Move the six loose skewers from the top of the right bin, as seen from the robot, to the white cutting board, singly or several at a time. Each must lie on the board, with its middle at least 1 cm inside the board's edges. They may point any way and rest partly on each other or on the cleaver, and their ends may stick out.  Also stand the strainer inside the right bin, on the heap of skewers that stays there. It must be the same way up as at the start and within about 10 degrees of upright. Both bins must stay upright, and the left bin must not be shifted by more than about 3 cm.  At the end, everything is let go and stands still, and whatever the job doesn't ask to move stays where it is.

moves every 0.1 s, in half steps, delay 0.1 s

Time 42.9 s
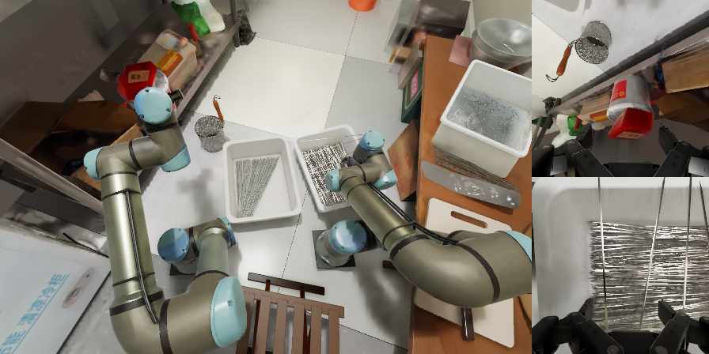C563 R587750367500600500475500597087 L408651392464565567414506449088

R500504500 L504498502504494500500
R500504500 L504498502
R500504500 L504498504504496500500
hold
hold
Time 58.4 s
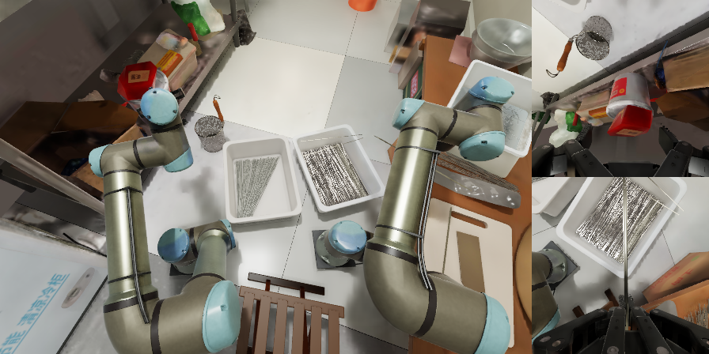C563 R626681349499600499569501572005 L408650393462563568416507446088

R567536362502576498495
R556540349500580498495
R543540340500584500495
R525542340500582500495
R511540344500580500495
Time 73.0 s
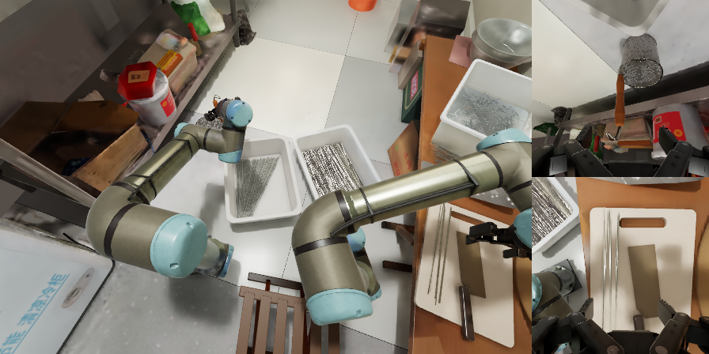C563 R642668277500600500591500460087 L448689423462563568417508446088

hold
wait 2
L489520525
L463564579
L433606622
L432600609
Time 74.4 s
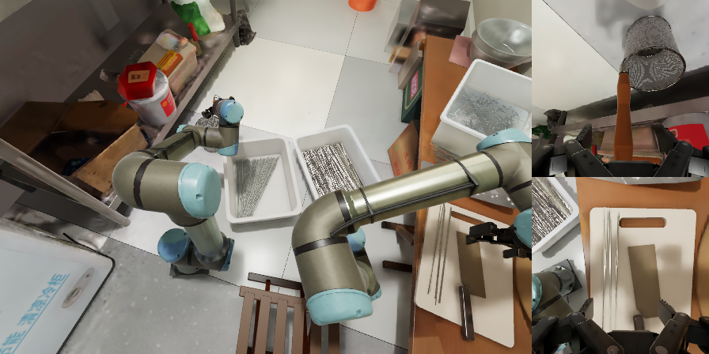C563 R642668277500600500591500460087 L438706442462562568417509445088

L500500500500500500460
L500500500500500500460
L500500500500500500460
L500500500500500500460
L500500500500500500460
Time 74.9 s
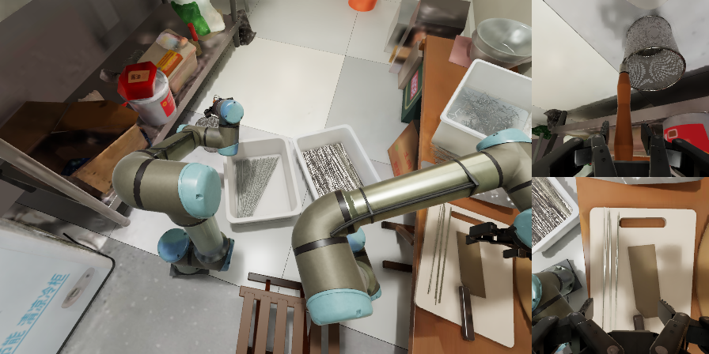C563 R642668277500600500591500460087 L438706442462562568417509446038

L500500500500500500470
L500498500500500500478
L500480500500500500478
L500460500500500500478
L500424500
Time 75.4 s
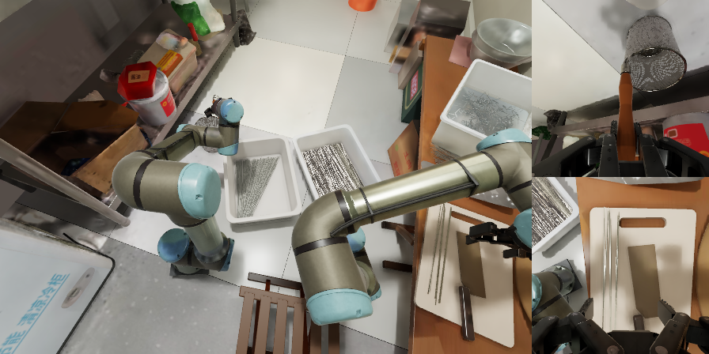C563 R642668277500600500591500460087 L438705442462563568417508445023

L500402500
L500384500
L500382498
L500380498
L500380498
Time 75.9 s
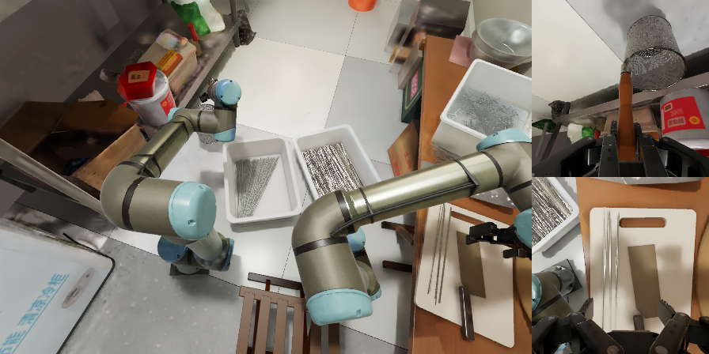C563 R642668277500600500591500460087 L438682442462563568417508445023

L517384494
L534390487
L554412480
L563430477
L544464483
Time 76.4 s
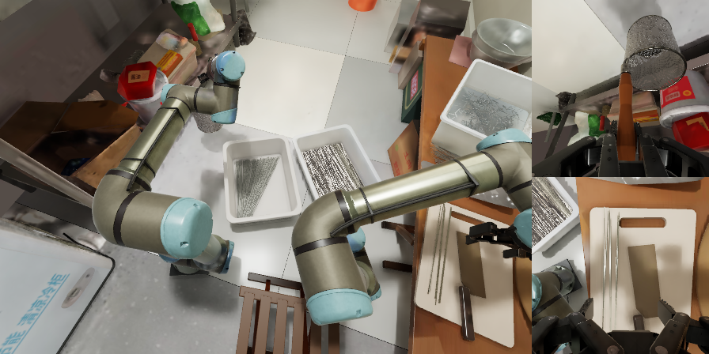C563 R642668277500600500591500460087 L444659439462563568417508445023

L519482492
hold
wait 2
L520500502500508500490
L582508503496526498490
L673518498492552497490
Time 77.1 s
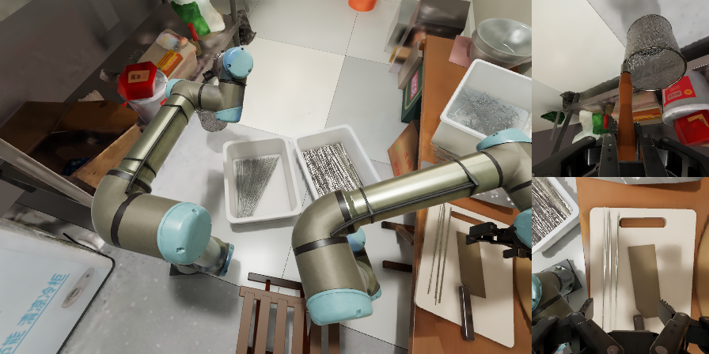C563 R642668277500600500591500460087 L451656438464563569415509448023

L759526481490576495490
L823526448492596495490
L722516453494566495490
L740512421496572498490
L770510380498586496490
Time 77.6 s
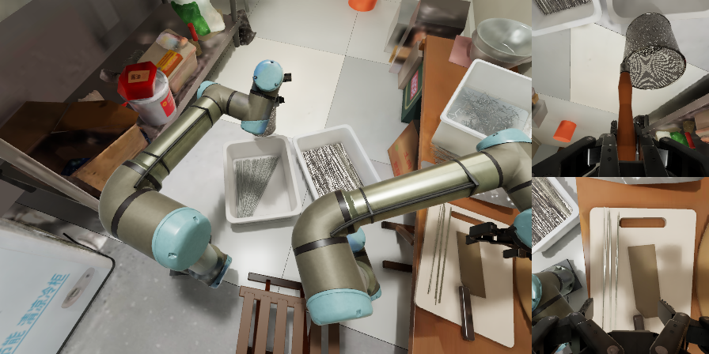C563 R642668277500600500591500460087 L504661430507567574401510500023

L743508389498576496490
L717504368500574496490
L714498340502576496490
L690500355504568496490
L645496365505556494490
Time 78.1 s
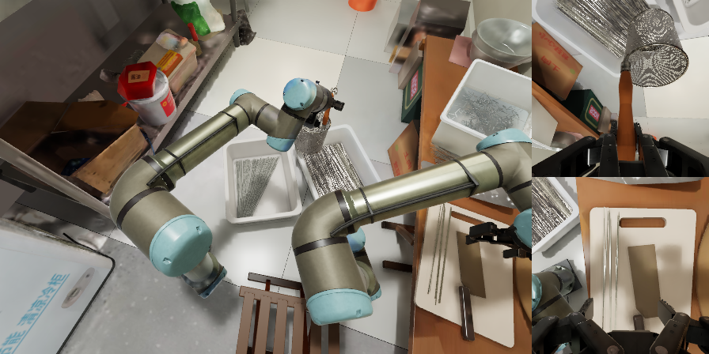C563 R642668277500600500591500460087 L558662399551566555420513559023

L616496378505548494490
L616498370502548496490
L550498443502520498490
L514500485
hold
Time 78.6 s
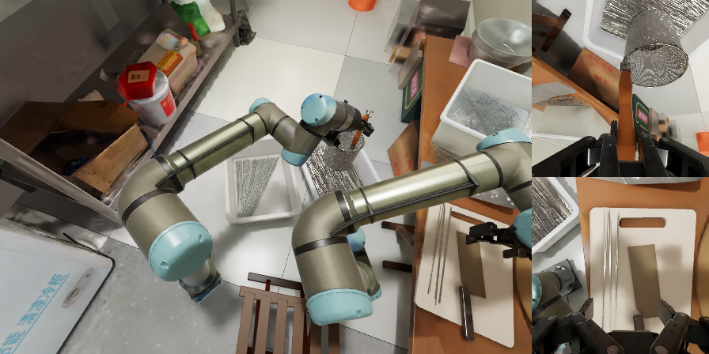C563 R642668277500600500591500460087 L579661378567563539441513579023

hold
hold
L504518502
L507556507
L509606509502500496490
L505644507505500494490
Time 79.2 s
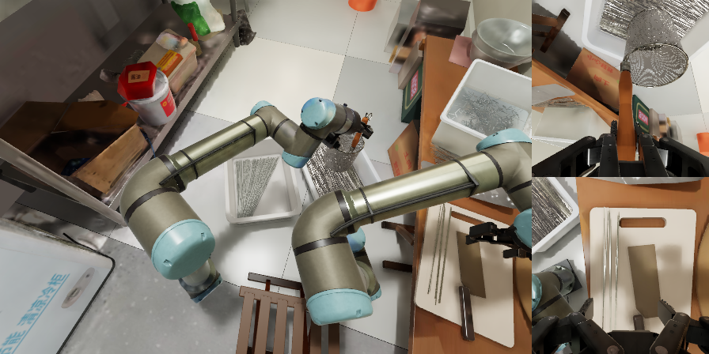C563 R642668277500600500591500460087 L580667378567563539441513580023

L498652500505498492490
L492632495503498494490
L491588493
L494540495
L498510500
